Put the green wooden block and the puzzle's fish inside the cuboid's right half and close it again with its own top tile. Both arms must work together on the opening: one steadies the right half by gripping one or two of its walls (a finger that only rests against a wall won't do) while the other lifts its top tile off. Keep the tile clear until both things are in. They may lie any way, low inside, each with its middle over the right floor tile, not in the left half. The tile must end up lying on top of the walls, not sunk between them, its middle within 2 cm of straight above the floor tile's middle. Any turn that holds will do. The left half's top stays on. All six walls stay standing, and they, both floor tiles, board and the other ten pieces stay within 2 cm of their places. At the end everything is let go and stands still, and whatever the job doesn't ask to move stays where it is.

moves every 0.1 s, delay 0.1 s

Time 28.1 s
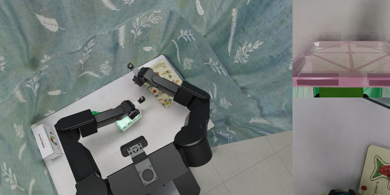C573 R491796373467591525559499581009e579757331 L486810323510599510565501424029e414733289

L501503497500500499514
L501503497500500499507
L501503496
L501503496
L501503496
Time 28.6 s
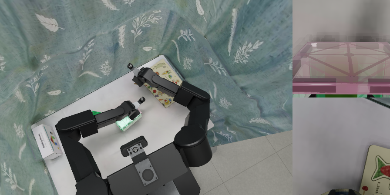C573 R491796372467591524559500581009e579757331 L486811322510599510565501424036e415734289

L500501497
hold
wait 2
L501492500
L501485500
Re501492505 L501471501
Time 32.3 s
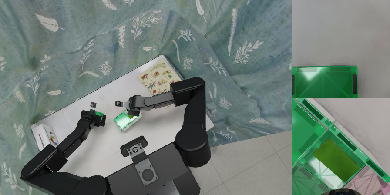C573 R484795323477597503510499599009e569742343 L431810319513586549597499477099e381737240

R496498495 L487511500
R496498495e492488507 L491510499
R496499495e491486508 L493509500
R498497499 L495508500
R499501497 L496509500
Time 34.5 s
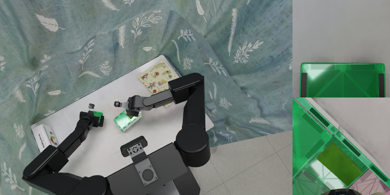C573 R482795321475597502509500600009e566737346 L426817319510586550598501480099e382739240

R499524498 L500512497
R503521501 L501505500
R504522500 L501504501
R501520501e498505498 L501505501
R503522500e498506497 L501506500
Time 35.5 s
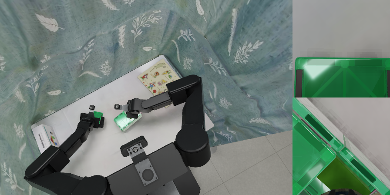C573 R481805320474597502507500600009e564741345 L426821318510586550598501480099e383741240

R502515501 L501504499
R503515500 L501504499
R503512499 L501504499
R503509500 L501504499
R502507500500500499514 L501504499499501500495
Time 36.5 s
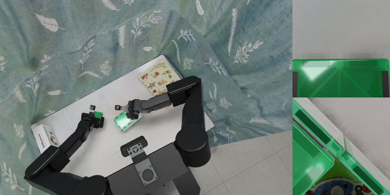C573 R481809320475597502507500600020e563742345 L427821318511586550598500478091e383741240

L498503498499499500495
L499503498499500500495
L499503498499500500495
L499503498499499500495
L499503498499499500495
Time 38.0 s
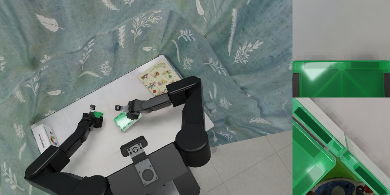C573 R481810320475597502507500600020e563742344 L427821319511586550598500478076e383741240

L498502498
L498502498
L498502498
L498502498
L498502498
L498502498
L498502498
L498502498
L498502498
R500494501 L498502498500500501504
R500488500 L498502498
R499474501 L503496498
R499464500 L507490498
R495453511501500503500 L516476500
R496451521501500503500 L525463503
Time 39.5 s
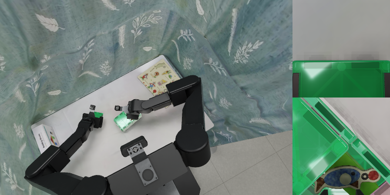C573 R482804319478598500506501600020e563740345 L427821317509588547598501480076e383741241

R499462533502501503500 L531454507504504498500
R500474538502501502500 L531450512505504498500
R501482541 L529450514506504498500
R500488534503504500500 L525462513506505498500e500497506
R501487537503505501500 L526465512506508498500e501497508
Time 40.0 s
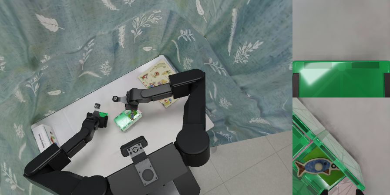C573 R480791330476597499504502600020e566730349 L437808316509589544598500479076e383739243

R501486537 L530464512505509498500
R501483548502504500500e507475506 L537462510505512498500
R501482552503504501500e506474506 L538463514507516498500
R501483550503503501500 L534473509505517499500
R504488541501504499500 L524481507504513500500
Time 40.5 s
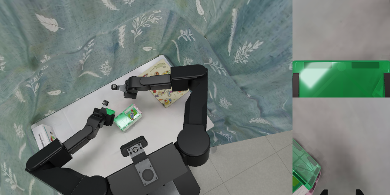C573 R479786345475597500503501600020e567723351 L450799318519588543593499463076e385738249

R503488538502505500500 L526483509504515499500
R501485535502503501500 L530485509504519499500
R501487525501503501500 L532487510504520500500e509497521
R501490517502503501500 L532489510504519500500e511498522
R501492507 L534489512504515499500
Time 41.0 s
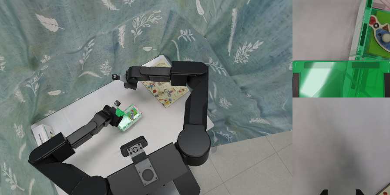C573 R479784357477597501506501600020e567719352 L465797318532588535576498435076e388737257

R501492505 L535488513504512500500
R501492505 L532488510504511500500
R501492505 L528489508503506500500
R501493505 L519490508503502500500
R502495504e501492501 L519490507504502499500
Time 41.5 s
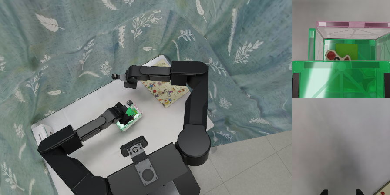C573 R479783358476597502506500600020e567719352 L480797320538588530565498424076e395739267

R501498502e500492501 L515491505503501499500
R502500501 L512493504
R502504498 L511495504
R502504498 L510497503e506507502
R501502499 L508497502e504506500
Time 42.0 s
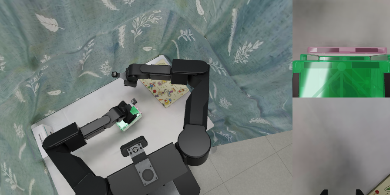C573 R479781359475597503507499600020e567716352 L485797321537587531565500424076e399740271

L506497502
L503494506503500499500
L502496506503501499500
L504496504503501498500
L503494504
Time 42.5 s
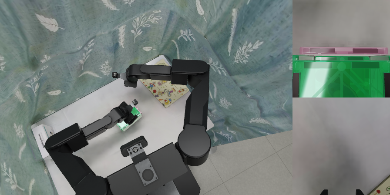C573 R479782359476597502507499600020e567716352 L485800321537588531565499424076e400743270

L503493502
L503493502
L504493502
L503494501
L502495501
L502495501
L502495501
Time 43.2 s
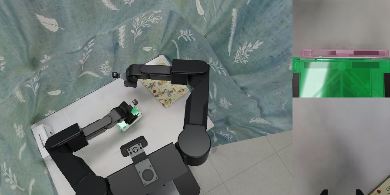C573 R479782359476597502507500600020e567716352 L486799321538587532565500424076e400743270

L501496501
L501498501
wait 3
L502501501
L504503500
L505505500
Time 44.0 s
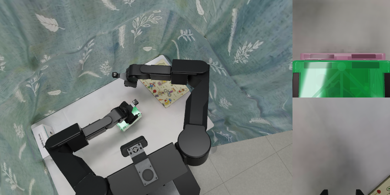C573 R479782359476597502507500600020e567716352 L487798322538586533564500423076e400743270

L502509499
L500512497
L498513498
L497511498
L498509497
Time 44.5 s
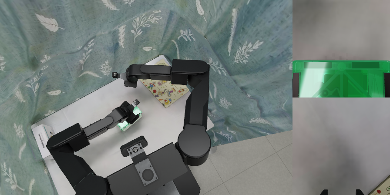C573 R479782359476597502507500600020e567716352 L488799322539585534564501423076e401744271

L498508497
L499508496
L499508497
L499508496
L499506498
L499503499
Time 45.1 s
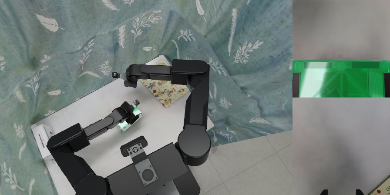C573 R479782359476597502507500600020e567716352 L488801322539586533564500423076e401744271

hold
hold
L499500500499500501514
L499498500499500501511
L500496501500500500507
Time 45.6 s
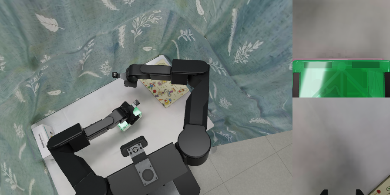C573 R479782359476597502507499600020e567716352 L488801322538586532564500423083e401745271

L500495500
L499488499
L498481499
L491470494
L483459492
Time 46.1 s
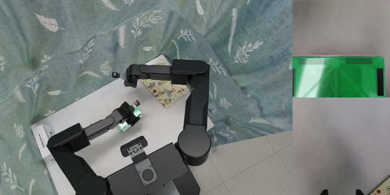C573 R479782359476597502507499600020e567716352 L489799320538587530564498423086e401744271

L477462488503500499500
L472471487
L482482491
L492488498e493498491
L497491502e497500496
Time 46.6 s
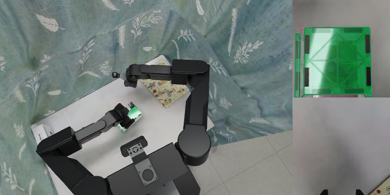C573 R479782359476597502507499600020e567716352 L482788315539587531564499423086e393738266

L498493502
L498495500
L497496500
L498496500
L497498500
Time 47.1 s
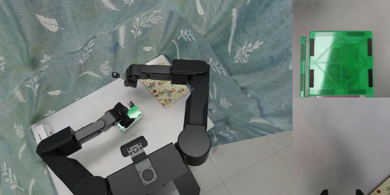C573 R479782359476597502507499600020e567716352 L482786315539586532564500423086e393738265

L497499500
L497500500
hold
hold
hold
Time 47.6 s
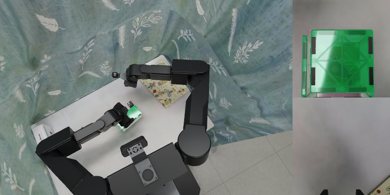C573 R479782359476597502507499600020e567716352 L481786315539586532564500423086e393738265

hold
hold
hold
hold
hold
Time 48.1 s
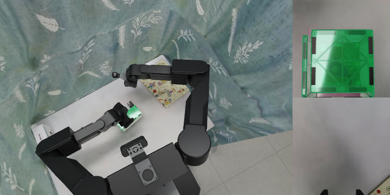C573 R479782359476597502507499600020e567716352 L481786315539586532564500423086e393738265

hold
hold
hold
hold
hold
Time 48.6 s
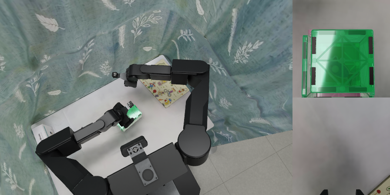C573 R479782359476597502507499600020e567716352 L481786315539586532564500423086e393738265

done
